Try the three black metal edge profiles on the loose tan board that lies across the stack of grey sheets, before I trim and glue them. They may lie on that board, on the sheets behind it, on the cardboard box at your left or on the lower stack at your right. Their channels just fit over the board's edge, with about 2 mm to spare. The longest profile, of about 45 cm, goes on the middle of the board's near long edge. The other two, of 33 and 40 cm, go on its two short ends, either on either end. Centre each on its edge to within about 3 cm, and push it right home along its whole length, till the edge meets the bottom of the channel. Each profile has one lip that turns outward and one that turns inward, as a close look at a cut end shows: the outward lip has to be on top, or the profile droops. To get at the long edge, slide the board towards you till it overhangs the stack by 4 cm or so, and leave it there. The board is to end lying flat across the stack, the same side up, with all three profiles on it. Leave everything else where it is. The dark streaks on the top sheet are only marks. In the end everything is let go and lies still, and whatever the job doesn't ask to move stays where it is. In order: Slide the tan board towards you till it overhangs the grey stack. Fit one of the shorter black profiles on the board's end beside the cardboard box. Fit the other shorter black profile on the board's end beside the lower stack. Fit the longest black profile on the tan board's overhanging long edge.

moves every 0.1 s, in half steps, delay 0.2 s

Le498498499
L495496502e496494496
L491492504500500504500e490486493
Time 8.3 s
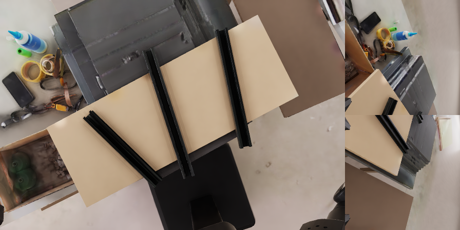C592 R619677283439557555567499574107e627687188 L366679197515558580598499483107e417682108

L485488508499498506500e487478487
L482486509498498508500e483470485
L478484512500498509500e479462483
L478480518500496509500e476456481
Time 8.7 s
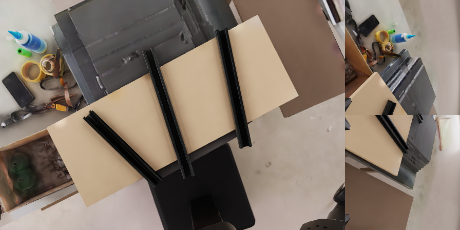C592 R619677283439557555567499574107e627687188 L364677198512558581599502483107e415679106

L478476522497496510500e472448484
L480472530499498511500e469440486
L480470539501496512500e469436491
L482470545500496509500e469432495
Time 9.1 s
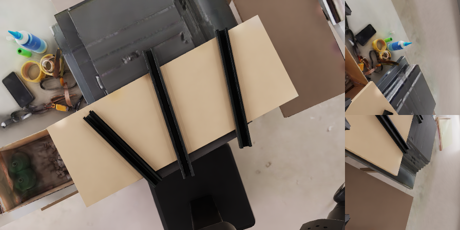C592 R619677283439557555567499574107e627687188 L360672203507557582599508486107e410670104

L489468553500496509500e467426503
L494468562501494507500e466424510
L502472571500494504500e468422520
L509478576501494503500e469422529
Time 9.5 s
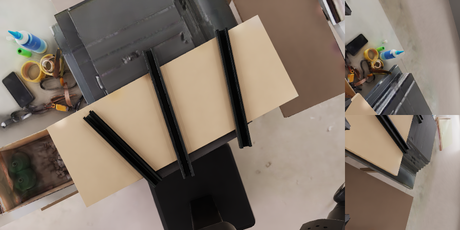C592 R619677283439557555567499574107e627687188 L357665214500555583598515490107e404657103

L516482584500494500500e472424537
L523492588498490499500e473428549
L530500591497490496500e476434557
L538512593496490494500e480440566
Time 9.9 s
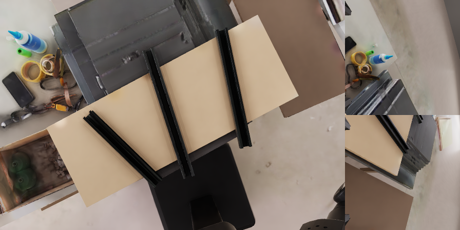C592 R619677283439557555567499574107e627687188 L359660230495553585599515497107e398642109

L543524593493486492500e483446574
L553538590490486488500e486454580
L559546583488484487500e492464583
L562558576486482488500e497472586
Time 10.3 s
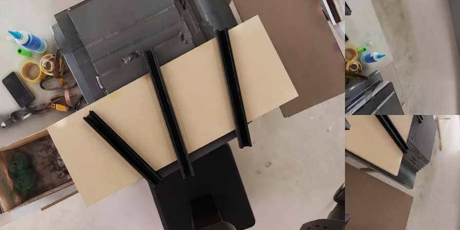C592 R619677283439557555567499574107e627687188 L367661248489555583599509507107e394631122

L570568569484484487500e500482589
L576578558480484486500e505490588
L577584548478482486500e510498588
L581588539475484487500e513504585
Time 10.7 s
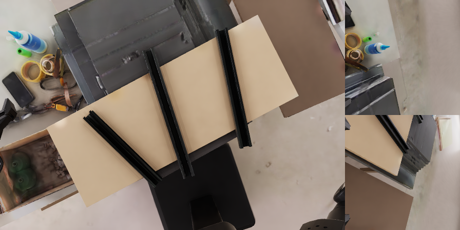C592 R619677283439557555567499574107e627687188 L379672263484564575598501520107e393626139

L583590526473484486500e516510580
L582588515472486488500e518516574
L582584506473488491500e519518568
L579578499473488491500e521520560
